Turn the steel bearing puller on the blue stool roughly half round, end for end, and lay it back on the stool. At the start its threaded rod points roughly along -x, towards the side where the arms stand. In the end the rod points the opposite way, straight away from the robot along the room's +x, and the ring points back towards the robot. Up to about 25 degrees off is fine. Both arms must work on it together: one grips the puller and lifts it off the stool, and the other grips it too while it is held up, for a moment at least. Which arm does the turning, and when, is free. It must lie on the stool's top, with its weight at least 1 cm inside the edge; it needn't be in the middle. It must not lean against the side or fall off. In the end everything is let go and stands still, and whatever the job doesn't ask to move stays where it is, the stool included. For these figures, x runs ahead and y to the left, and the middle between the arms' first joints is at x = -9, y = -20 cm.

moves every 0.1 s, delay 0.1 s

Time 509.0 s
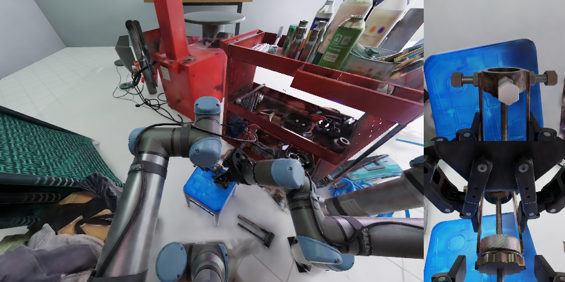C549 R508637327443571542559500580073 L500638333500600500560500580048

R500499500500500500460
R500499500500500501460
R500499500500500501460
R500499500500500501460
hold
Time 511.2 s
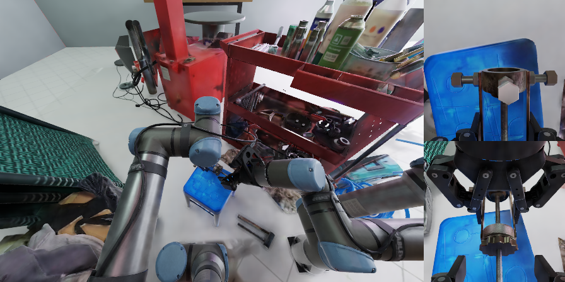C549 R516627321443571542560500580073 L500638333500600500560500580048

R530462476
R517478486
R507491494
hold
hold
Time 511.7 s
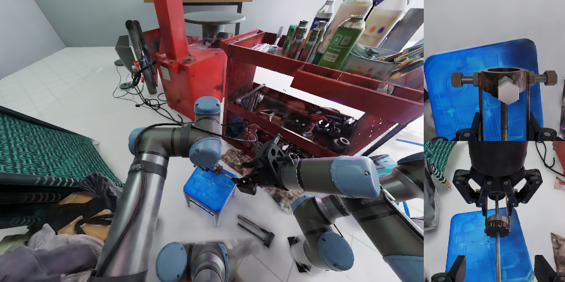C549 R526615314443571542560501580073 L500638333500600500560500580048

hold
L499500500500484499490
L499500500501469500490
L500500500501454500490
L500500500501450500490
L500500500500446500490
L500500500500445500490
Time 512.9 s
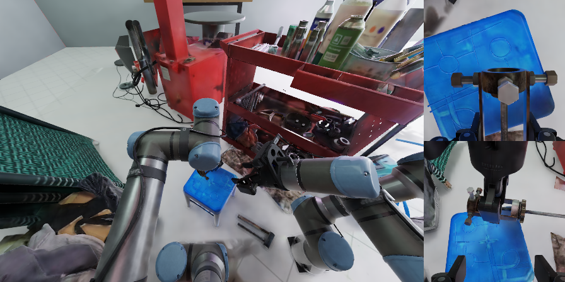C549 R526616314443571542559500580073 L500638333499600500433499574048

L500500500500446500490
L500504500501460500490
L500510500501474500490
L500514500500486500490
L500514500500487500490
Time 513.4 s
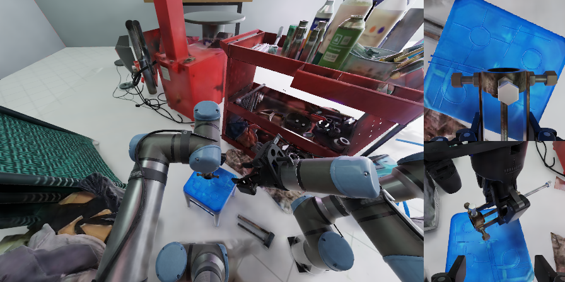C549 R526616314443571542559500580073 L500640333499600500401499511048

L500514500500490500490
L500514500500491500490
L500514500500494500490
L500514500500496500490
L500515500
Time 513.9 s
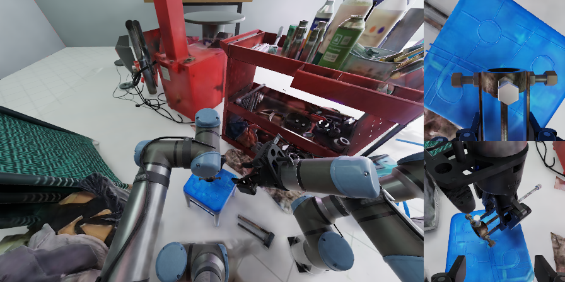C549 R526616314443571542559500580073 L500647333499600499400499495048

L500514500
L500514500
L500514500
L500514500
L500514500
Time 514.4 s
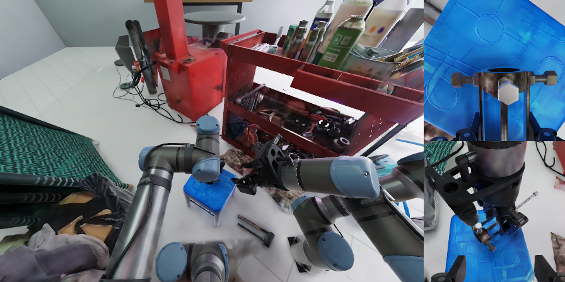C549 R526616314443571542559500580073 L500653333499600499400499494048

L500511500
L500510500
L500507500
L500505500
L500502500501500500525
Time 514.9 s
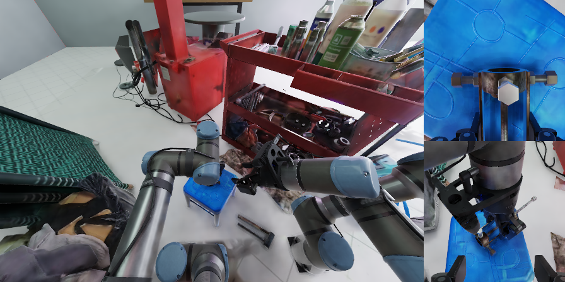C549 R526616314443571542559500580073 L500658333499600500400499494048

L500501500501500500525
L500500500500500500525
L500500499499500500520
L500490499500500500509
L500479500
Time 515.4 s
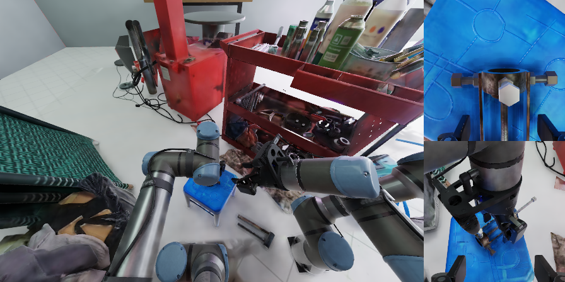C549 R526616314443571542559500580073 L500659333499600500400499494073

L500461501
L500451500
L500448500
L500453500
L500472500
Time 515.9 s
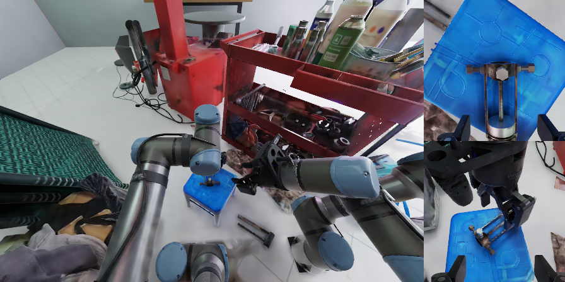C549 R526616314443571542559500580073 L500642333499600501400499494073

L500489500
hold
hold
hold
hold
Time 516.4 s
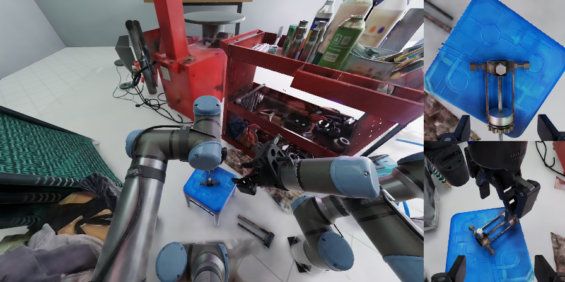C549 R526616314443571542559500580073 L500635333499600501400499494073

hold
hold
hold
hold
hold
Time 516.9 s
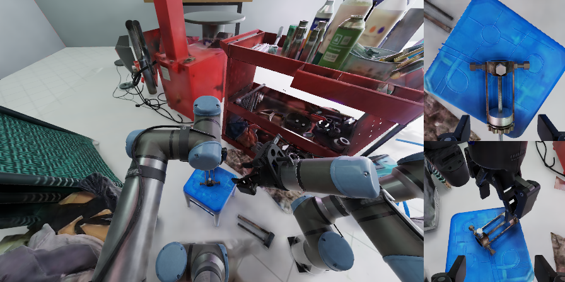C549 R526616314443571542559500580073 L500635333499600500400499494073

hold
hold
hold
hold
hold
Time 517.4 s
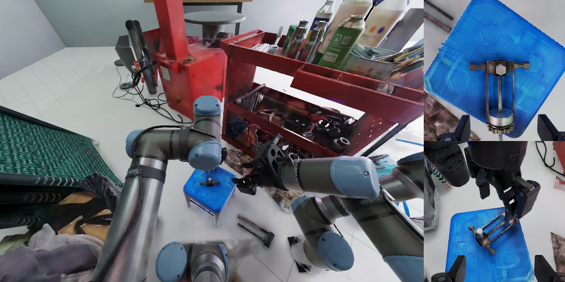C549 R526616314443571542559500580073 L500635333499600500400499494073

done
